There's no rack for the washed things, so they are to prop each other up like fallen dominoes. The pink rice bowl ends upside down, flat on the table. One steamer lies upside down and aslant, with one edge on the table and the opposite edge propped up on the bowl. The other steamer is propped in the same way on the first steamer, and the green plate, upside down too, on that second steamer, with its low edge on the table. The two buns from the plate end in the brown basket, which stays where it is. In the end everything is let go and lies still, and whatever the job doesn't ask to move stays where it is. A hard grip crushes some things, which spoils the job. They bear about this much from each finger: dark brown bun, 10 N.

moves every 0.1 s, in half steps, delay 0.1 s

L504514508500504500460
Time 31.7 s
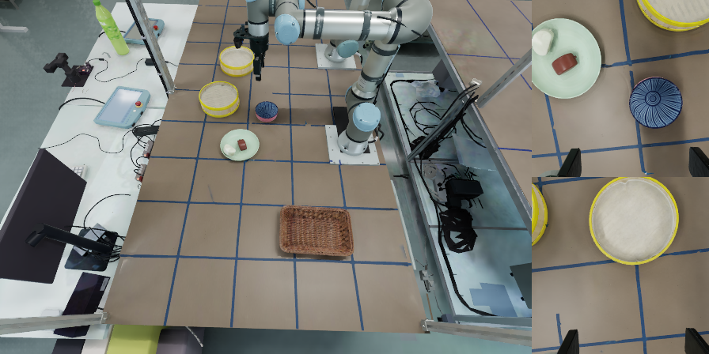C561 R491666591493600500512501599089 L493673476502600495514504599089

L511528516500508500460
L524570539500516502460
L535604559498526502490
L547638578498534504460
L556660592498540504474
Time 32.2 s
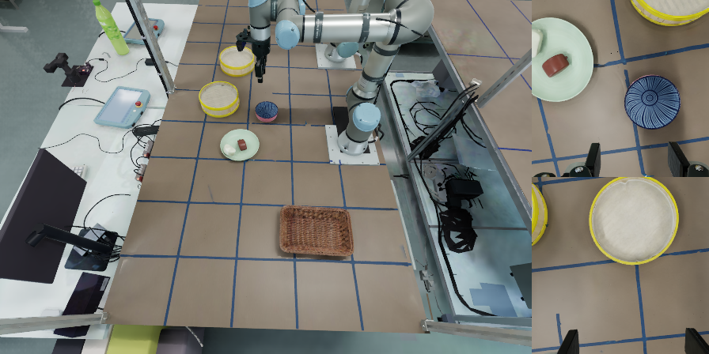C561 R491666591493600500512501599089 L496683481502600495522505597049

L560674599498544504485
L565682603498544506485
L562684599498544504500
L560682595498542504500
L547666572498532504500
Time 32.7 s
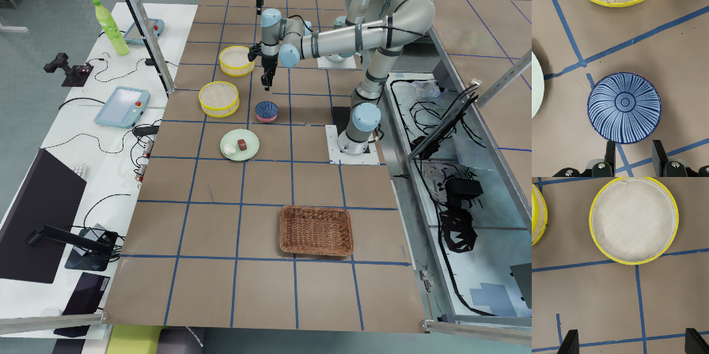C561 R491666591493600500512501599089 L504709496498600494543506590034

L534650551498522502500
L521618531498514502500
L513590515498508500500
L506558508
L504534504
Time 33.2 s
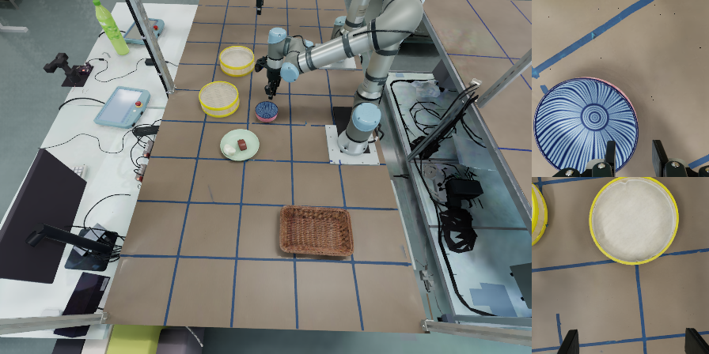C561 R491666591493600500512501599089 L508728502497600493551507586034

L502518502
L502510502
L500504502
hold
hold
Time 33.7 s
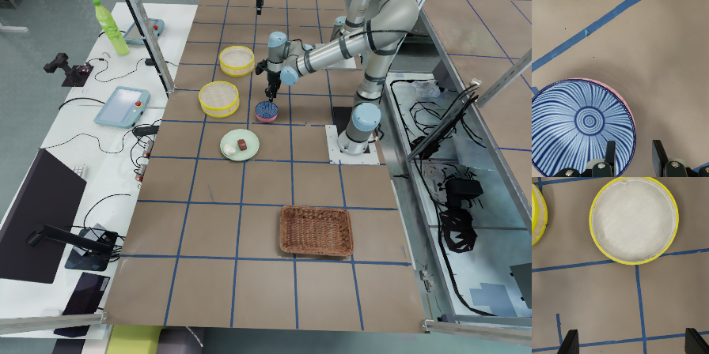C561 R491666591493600500512501599089 L509731502497600493552508585034

hold
L500496500
L500496498
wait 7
L498520500
L498540500
L498564500
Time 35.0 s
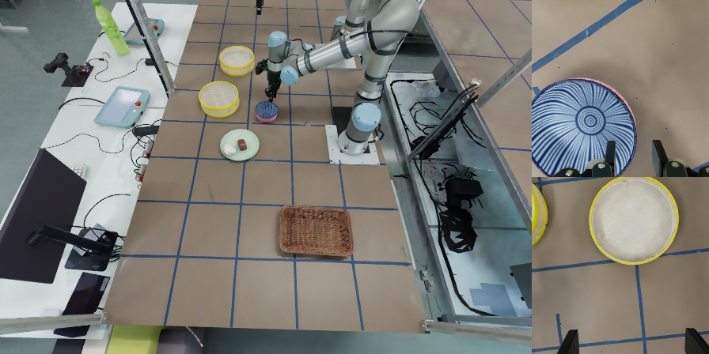C561 R491666591493600500512501599089 L509731502496600493552508585034

L498582498
L498574498
L500562496
L500542498
L502528498
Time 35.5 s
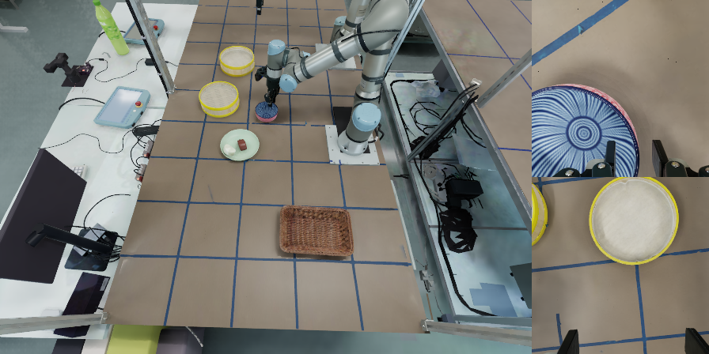C561 R491666591493600500512501599089 L508741502497600493552508585034

L502514500500500500466
L502506500500500500466
L502500500500500500466
L502498500
L502498500500500500481
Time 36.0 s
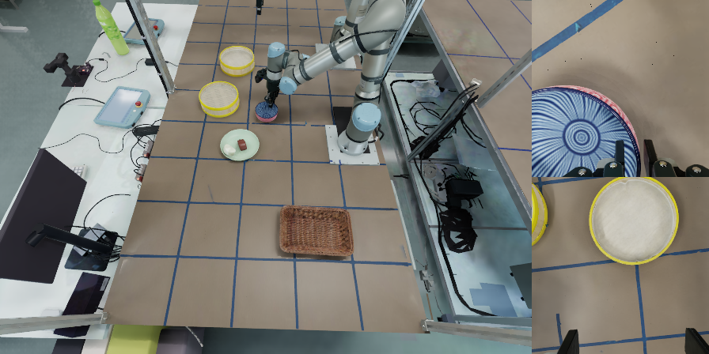C561 R491666591493600500512501599089 L508742502496600493552508585008

L502498500500500500492
L502498500500500500492
L502500500500500500493
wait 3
R506504490492502502487 L502482500
R513510481484504505487 L502462500
R530522457462512512487 L500424506510500494493
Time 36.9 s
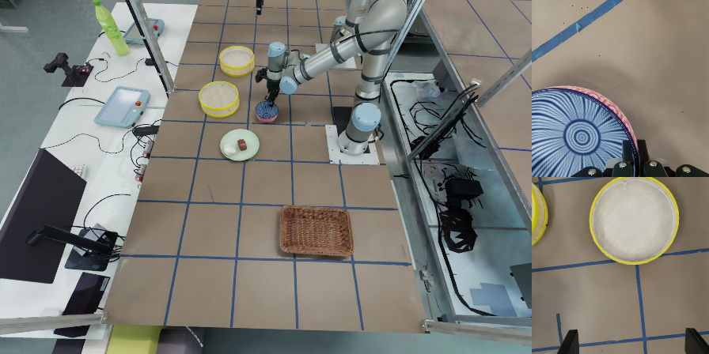C561 R491666590493600498512503599089 L509741502497600493552508585008

R545532434445518518490 L497388514520500489493
R558542413427522523492 L495376528539500476493
R568548399415526528500 L496374542558500463493
R573550391409528530500 L496380552572502455493
R575552387405528532500 L497384558584502448493
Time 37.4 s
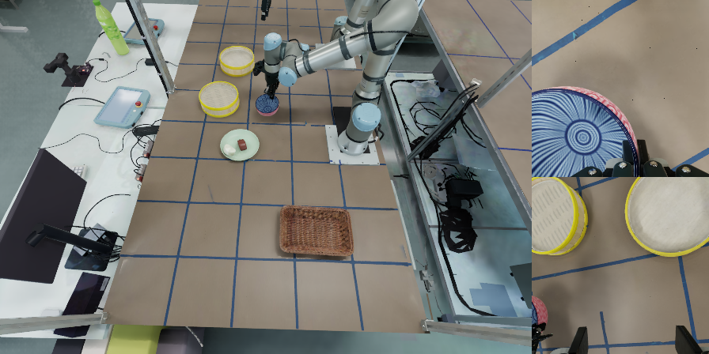C561 R500673577479590463521541589076 L509724506511598515551482584008

R577552385403528532500 L495384562588500446493
R579552384401528532500 L495384564592500444493
R579550388403528532500 L493386564592500444493
R577546395407526530500 L491386564594500444493
R567534419429520523500 L490412548570498457493
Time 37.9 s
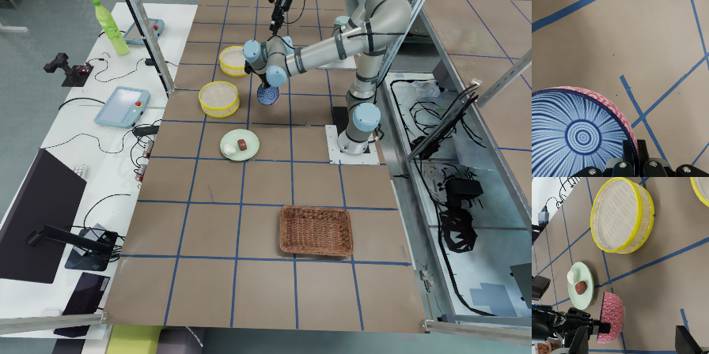C561 R509681562459561432522579558076 L509710515536577552541437566008

R563528429439516519500 L488412547570498457493
R555526438447514516500 L488410547572498455493
R544520452458510512500 L490430536557498466493
R536516462466508509500 L490422540564498461493
R531512469472506507500 L490416542568498457493
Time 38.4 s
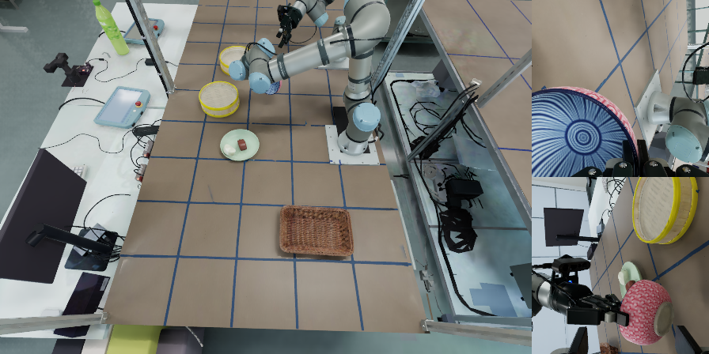C561 R516685552448534422517594530076 L509696522551541576521409535008

R523508477482504505500 L490408548576500453493
R515506485488502505500 L488400551582500448493
R510504492494502502500 L488406547576500453493
R506502496 L488414545568498457493
R504500498 L487434535553498466493
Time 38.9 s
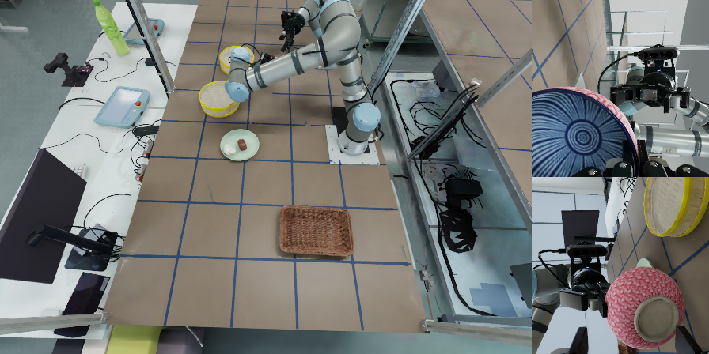C561 R519686550446528421516596524076 L508683529557500582499400500008

L489450526539498474493
L491470516525498483493
L494482510516500489493
L496492506508500494493
L498496502
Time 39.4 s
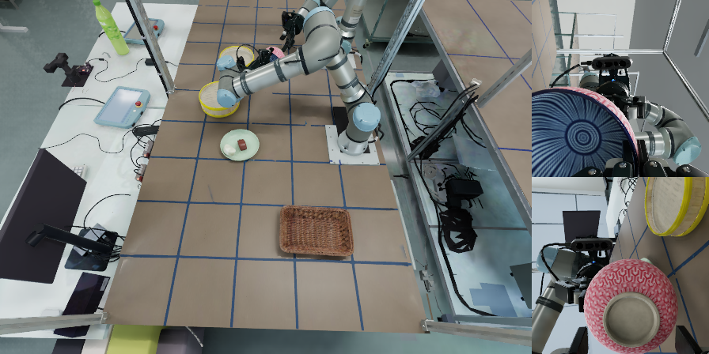C561 R519685550446528421516596523076 L507677532555480581489402484008

hold
hold
hold
hold
hold
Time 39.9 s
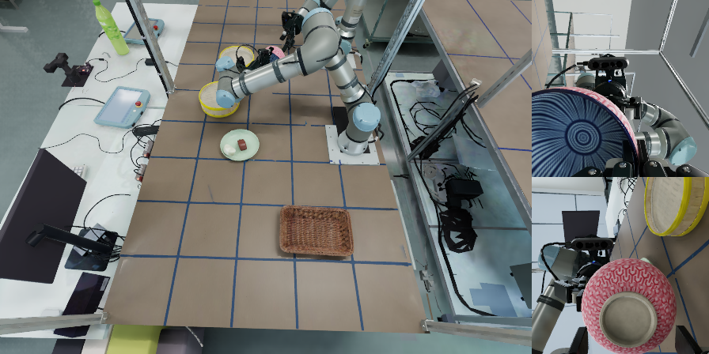C561 R519685549446529421516596524076 L507677532555479581488402483008

hold
R493502486504500498500
R489504474508500494500
R478510459508500494500
R472516449506500496500
R472516455
R476514461
R483512475
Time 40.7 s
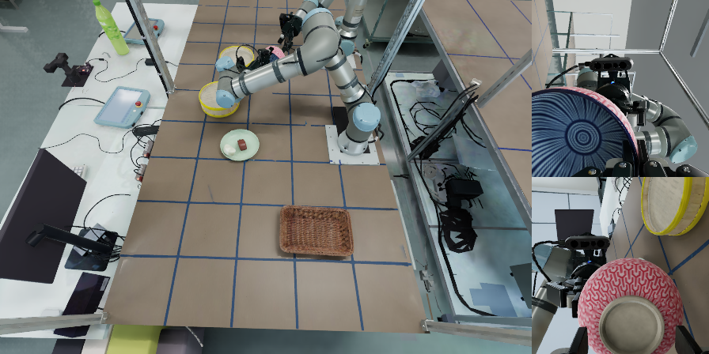C561 R515687544447532422518595527076 L507677532555479581488402483008

R489508484
R496506492
R498504496
hold
hold
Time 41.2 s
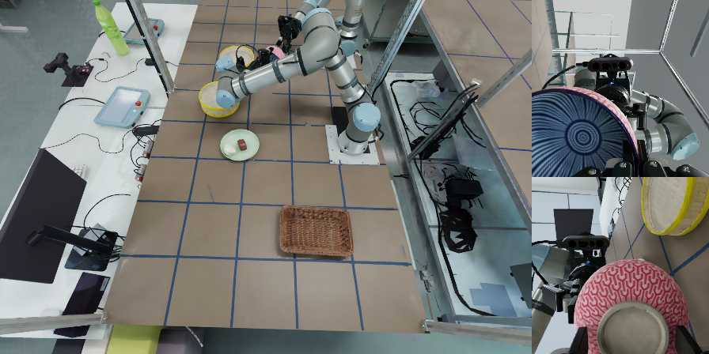C561 R514688542447532422518595527076 L507677532555479581488402483008

R500502498500500498460
R500500498500500498460
R500500498500500498460
hold
R500498500500500500462
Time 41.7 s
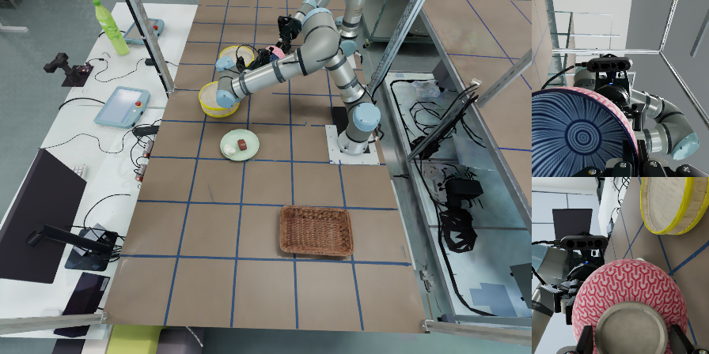C561 R514688541447532422519595527062 L507677532555479581488402483008

R500498500500500500467
R500498500500500500467
R500498500500500502467
R500500502 L500500502500500502526
L500500502500500502526
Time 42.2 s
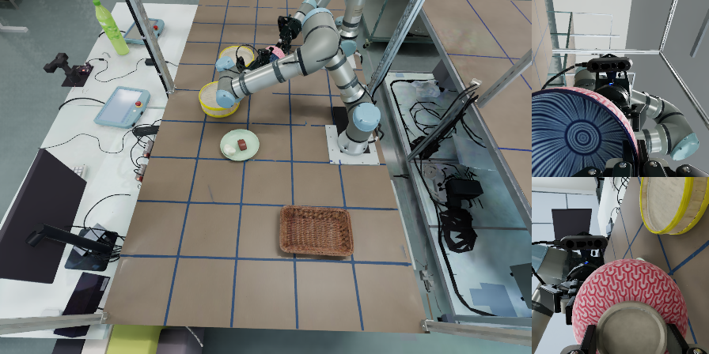C561 R514688541447533422519595527062 L507677532555479581488402483008

L500500502500500502526
R502500502 L500502500500500500526
R511496516502498500490 L489506486500500500515
R519490529 L479508471
R520502543516492495490 L456522444496502504500
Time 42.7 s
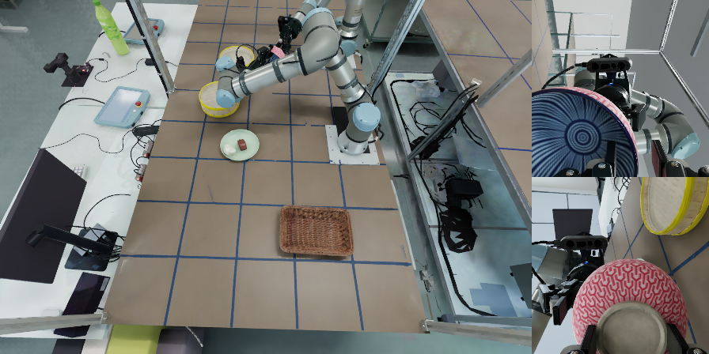C561 R515688542447533422518595527062 L507677531555479581488402483034

R520506543520492493490 L458522448496502504500
R516522551534486489490 L441532431490502508500
R514524541532486489490 L454526446492502508500
R510542550549480484490 L444538458479506523500
R509556558563472479490 L437550473466510538500
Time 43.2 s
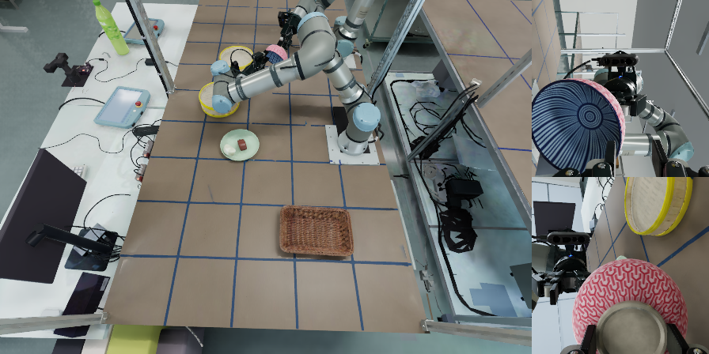C561 R517690549453545424521589541062 L499681523556484581492401486034

R509570566579466477490 L429564489452514552500
R511580574589462472490 L422570501441516565500
R513584577593458470490 L418574510435518571500
R514586581597456470490 L415576514431518575500
R512586584597456468490 L413576516429518577500
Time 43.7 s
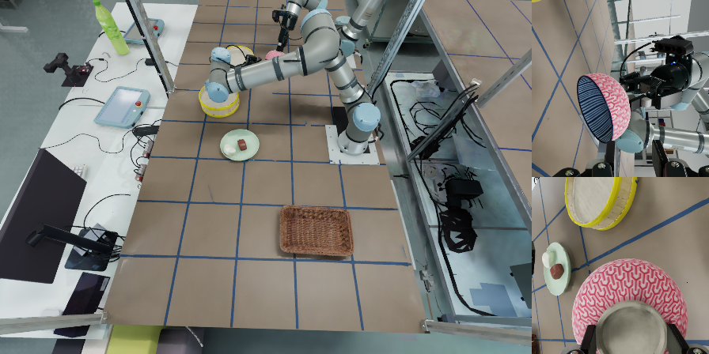C561 R517702559473579445521561577062 L489691522562524575522403513034

R508586584599456468490 L411576516429518577500
R506586582595458470490 L409576516429518579500
R503588578591460472490 L407574516429516579500
R501596562571470479490 L407574516429516579500
R500606546551478484490 L407574516429516579500
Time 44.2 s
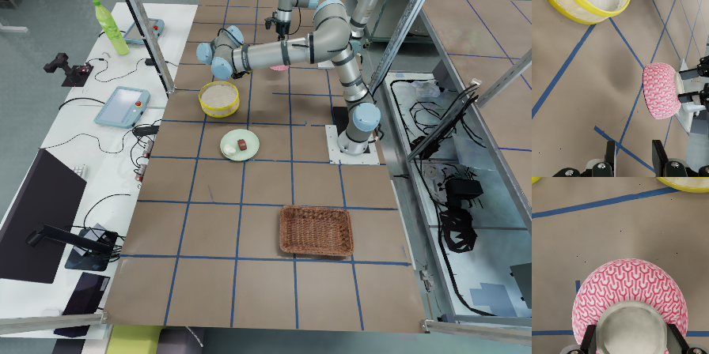C561 R518716571495599486508514599062 L477703525549571551559430540034

R499610528532486491490 L407574516429518579500
R499612514518492495490 L409572516429518579500
R500596508510496498490 L411572514433518575500
R502578504 L415572514435516573500
R502558502 L434580511450512556500
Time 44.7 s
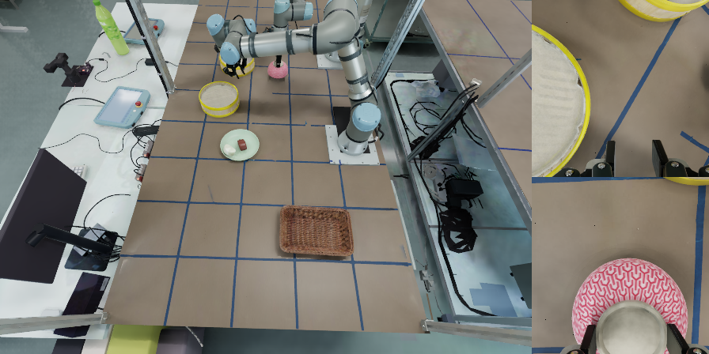C561 R518732575500600499502501600062 L463714527518597516584477550034

R502542500 L452594508464508542500
R502526500 L472588505479506525500
R500516500 L486578503489502513500
R500508500500500500517 L494556500494502506500
R500506500500500500517 L498536500
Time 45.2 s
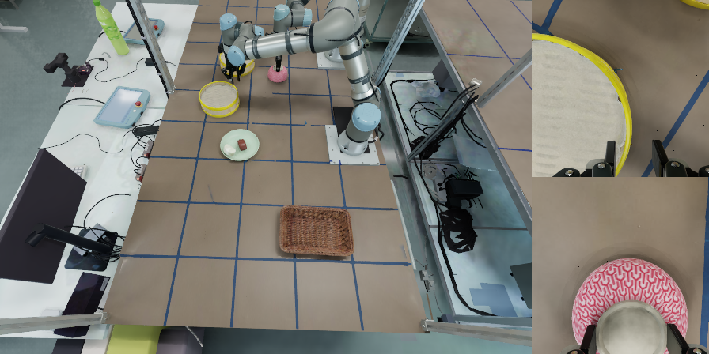C561 R518737575500600500502500600062 L458726528501600501587499548034

R500504500500500500517 L500522500
R500502500500500500517 L500514500
R500502500500500500517 L500510498
R502500500 L500508498
L500506498
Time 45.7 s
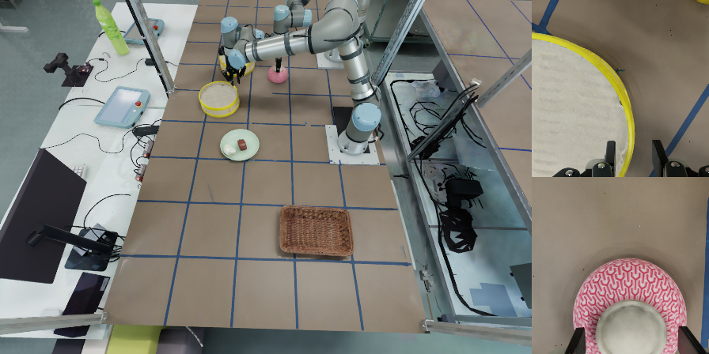C561 R518737575500600500502500600079 L457728528500600500588500548034

L500504498
hold
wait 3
R500482500 L500518502
R500466500 L500536502
R498430496494502502500 L498560504
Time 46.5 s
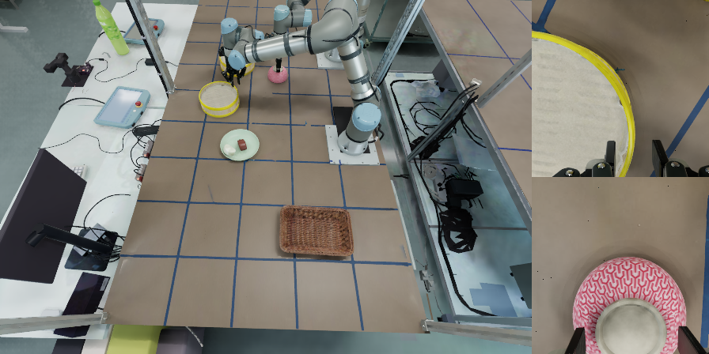C561 R519736575500600500502500600079 L457730528500600500588500548034

R496398490486504505500 L498578504
R495386476466512509460 L500572504
R492384464447518516460 L500560502
R492388452431526521460 L502540502
R494396444421530525490 L502524502
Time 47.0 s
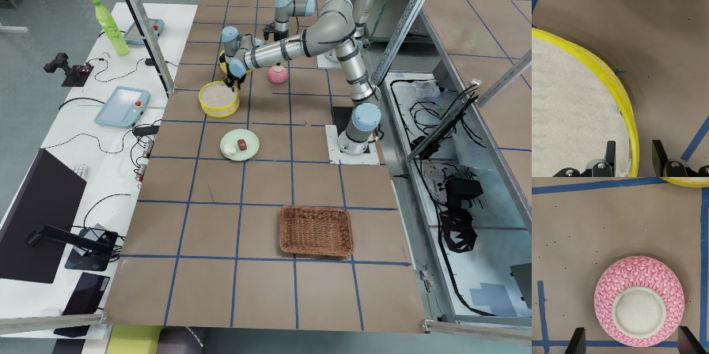C561 R518721572495599485507516599071 L457740528500600500588500548034

R491398440415532528464 L500510502500500500466
R489398440411532530480 L500502502500500500466
R489398440411532530495 L500498502500500500466
R489398440409534530500 L500494502
R489398440409534530500 L500494502500500500481
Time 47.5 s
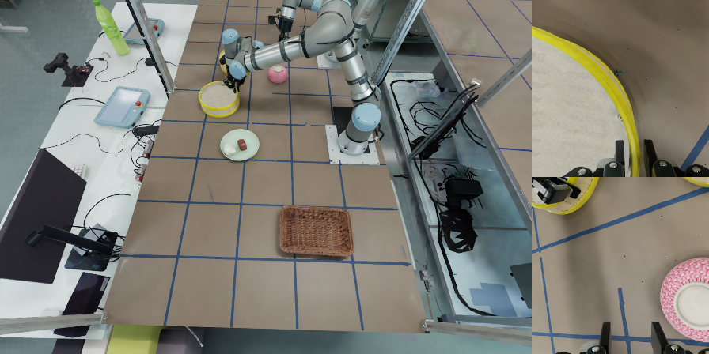C561 R517707563476580446517559579035 L457741528500600500588500548008

R491398442409534530500 L500494502500500500492
R494400444411532530500 L500494502500500500492
R496406448417530528500 L500494502500500500492
R500426460435522521500 L500496502
R505436466445518516500 L498496502
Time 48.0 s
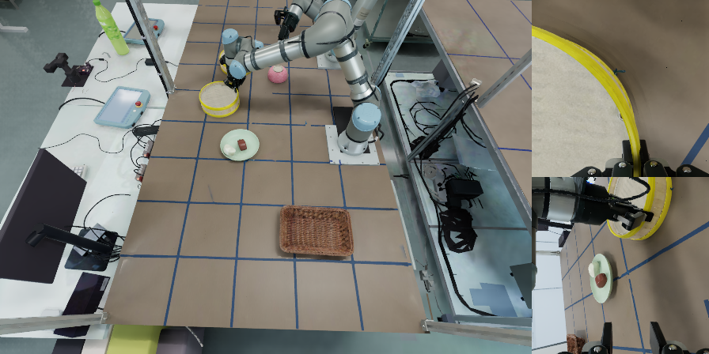C561 R514692554454545423517589542035 L457741528501600500588499548008

R505444470451516514500 L498496502
R505454476460512512500
R503464480466510509500
R505478486478506507500
R504488490486504505500
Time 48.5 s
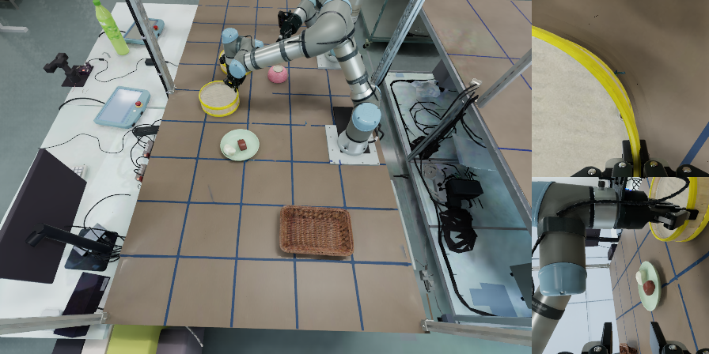C561 R515685550446524419513597520035 L457740528501600500588500548008

R504494494492502502500
hold
hold
hold
hold
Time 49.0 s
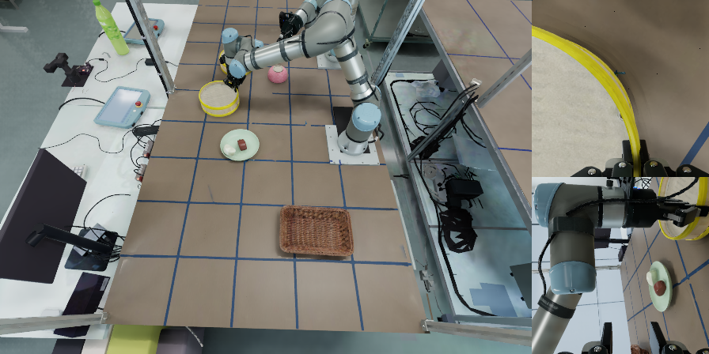C561 R515684550445521419512598517035 L457740528501600500588500548008

hold
hold
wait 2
R483508477 L500482500
R466514451 L500464500
R449518430 L506418496506498494492
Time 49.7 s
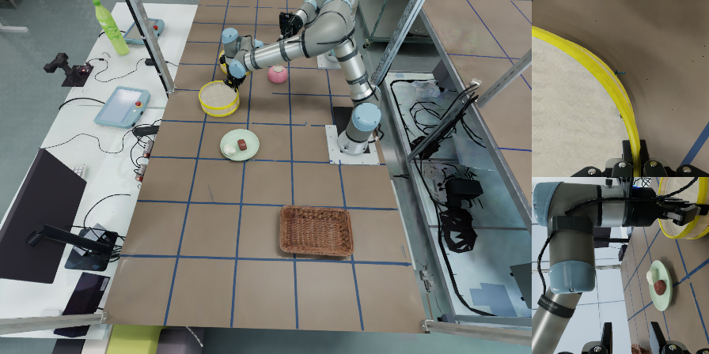C561 R514684548445521419512598517035 L457740528501600500588499548008

R440522415 L512376491513496485492
R451518430 L525348481531492469492
R466512449 L537332472544488452492
R481506471 L548324464555484440492
R489502484 L554320460565480431492
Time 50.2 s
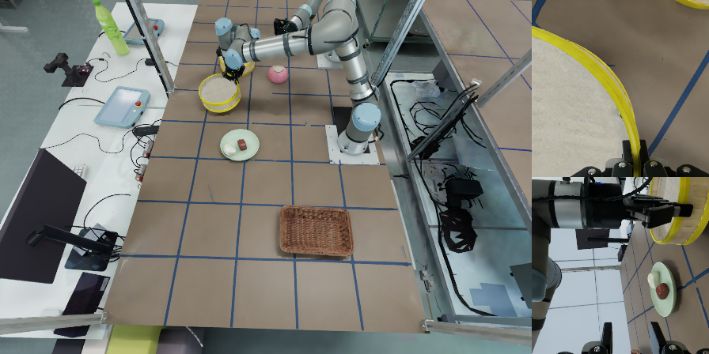C561 R508687538445521419512598517035 L461721526515598513584480550008

R494500492 L556316458569480427492
R496500498 L558314455571478425492
L556312456573478423492
L556316456573478423492
L554316454573478421492
